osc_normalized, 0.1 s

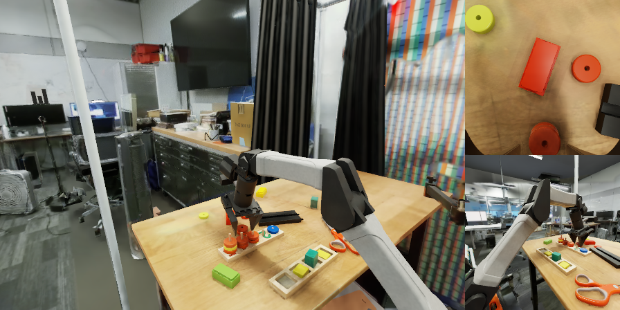R 500 -20 19, 36 -16 -92, -39 -92 1, 57. Camera 54 470 433, 69 -69 -24, -71 -70 -2

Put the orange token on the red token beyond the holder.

[-0.017, 0.006, 0.035, 0.000, -0.015, 0.002, -0.52]
